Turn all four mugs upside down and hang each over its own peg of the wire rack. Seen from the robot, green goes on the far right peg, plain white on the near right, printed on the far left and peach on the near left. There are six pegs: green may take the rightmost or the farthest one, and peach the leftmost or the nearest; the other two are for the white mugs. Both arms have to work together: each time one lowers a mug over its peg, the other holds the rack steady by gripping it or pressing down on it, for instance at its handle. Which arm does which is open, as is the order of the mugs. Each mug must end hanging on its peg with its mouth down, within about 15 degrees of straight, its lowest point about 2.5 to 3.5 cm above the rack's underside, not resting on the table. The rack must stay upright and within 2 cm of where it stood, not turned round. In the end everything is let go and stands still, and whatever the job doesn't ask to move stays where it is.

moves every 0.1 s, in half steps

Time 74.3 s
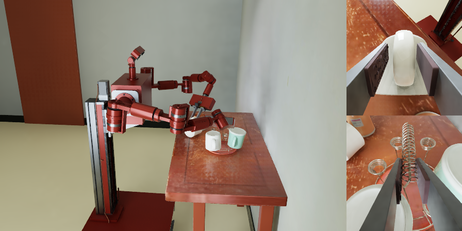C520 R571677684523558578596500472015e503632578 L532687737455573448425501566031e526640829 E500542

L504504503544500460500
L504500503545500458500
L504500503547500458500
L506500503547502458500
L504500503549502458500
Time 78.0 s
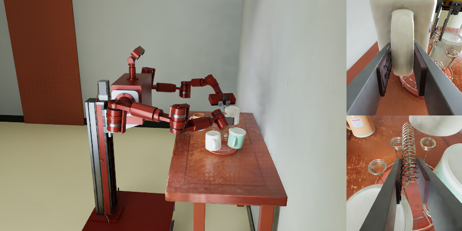C520 R571677684523558578596500472015e503632578 L586666717516532407401499483019e523651831 E500542

L500504500
hold
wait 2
L500500498
L498502496
L494520497496500500490
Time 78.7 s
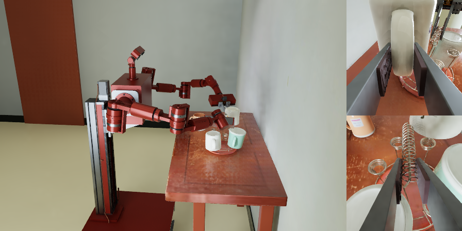C520 R571677684523558578596500472015e503632578 L586667716516531406402499483019e522653831 E500542

L494536497494500501490
L496550499
L498556500
L498560500498500500490
L500558500
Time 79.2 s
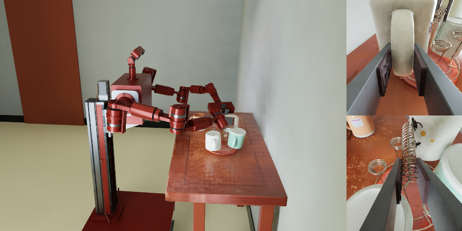C520 R571677684523558578596500472015e503632578 L585681716516528405401499483019e520662830 E500542

L498558500496500502490
L498556502
L496546500
L498536500
L498522500
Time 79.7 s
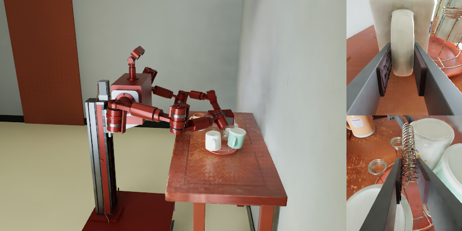C520 R571677684523558578596500472015e503632578 L586693717517527405402498482019e517669827 E500542

L498512500
L500506500
hold
hold
hold
L498498498498500498516
